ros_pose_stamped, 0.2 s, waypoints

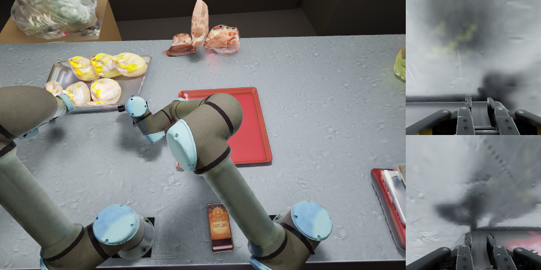R 593 372 37, 61 34 -71, -34 93 15, 23. L 561 750 37, 47 3 -88, -6 100 0, 24. Camera -167 25 927, 55 0 -84, -2 -100 -1
right_pose: {position: {x: 0.5927, y: 0.3720, z: 0.0374}, orientation: {x: -0.133, y: 0.916, z: 0.135, w: 0.354}}
right_gripper: {position: 0.0231}
left_pose: {position: {x: 0.5607, y: 0.7499, z: 0.0367}, orientation: {x: -0.028, y: 0.970, z: 0.008, w: 0.242}}
left_gripper: {position: 0.0243}

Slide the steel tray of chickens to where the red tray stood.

right_pose: {position: {x: 0.6169, y: 0.3764, z: 0.0362}, orientation: {x: -0.131, y: 0.916, z: 0.134, w: 0.354}}
right_gripper: {position: 0.0225}
left_pose: {position: {x: 0.5866, y: 0.7553, z: 0.0368}, orientation: {x: -0.024, y: 0.970, z: 0.007, w: 0.242}}
left_gripper: {position: 0.0247}
